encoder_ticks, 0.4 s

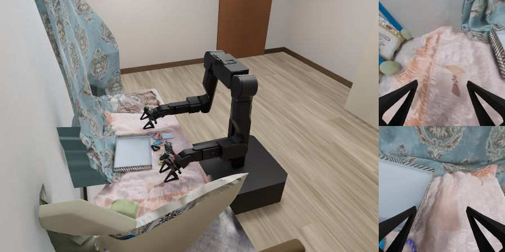R joints -6 9 1 -86 -1 0 33, 613 -272 93, 85 -8 -52, 0 -99 14, 99. L joints 6 -10 0 86 -1 0 -34, 608 286 93, 84 12 -52, 3 -98 -19, 99. Torso joints 177. Base. Camera 846 1424 1220, -27 -78 -56, -95 32 0
1977,2154,2054,1075,2036,2050,2426,99,2114,1937,2048,3030,2036,2053,1656,99,177,0,0,2048

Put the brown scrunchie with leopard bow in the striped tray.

1977,2154,2054,1075,2036,2050,2424,99,2114,1937,2048,3030,2036,2053,1657,99,180,0,0,2048
